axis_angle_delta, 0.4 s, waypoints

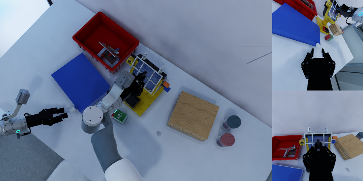R 645 27 170, 92 -8 -39, -8 -100 1, 10. L 368 212 54, 78 -48 -40, -20 -80 57, 35. Camera 383 -143 1030, 23 17 -96, 60 -80 0

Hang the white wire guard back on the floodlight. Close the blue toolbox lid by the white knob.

right position: -0.3 0.0 -0.4; rotation: 0.37 0.87 0.32 0.6; gripper: 0.0
left position: -0.1 0.0 0.0; rotation: -0.95 0.30 -0.05 0.9; gripper: 3.6
